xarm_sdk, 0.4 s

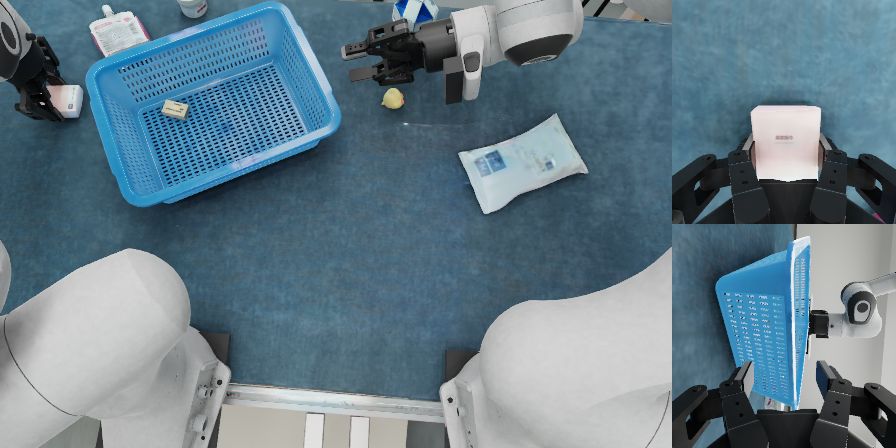R 485 5 107, -17 96 -20, -4 20 98, 56. L 434 519 18, -1 0 -100, 99 10 -1, 49. Camera 1 2 804, 30 2 -95, 7 -100 0
right.set_servo_cartesian([485.5, 4.9, 107.3, 101.8, 0.3, -169.7])
right.set_gripper_position(561)
left.set_servo_cartesian([434.2, 519.1, 18.0, -179.6, -0.3, 95.8])
left.set_gripper_position(486)

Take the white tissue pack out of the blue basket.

right.set_servo_cartesian([484.1, 4.4, 106.3, 102.0, 0.1, -169.7])
right.set_gripper_position(558)
left.set_servo_cartesian([434.2, 519.1, 18.0, -179.6, -0.3, 95.7])
left.set_gripper_position(144)
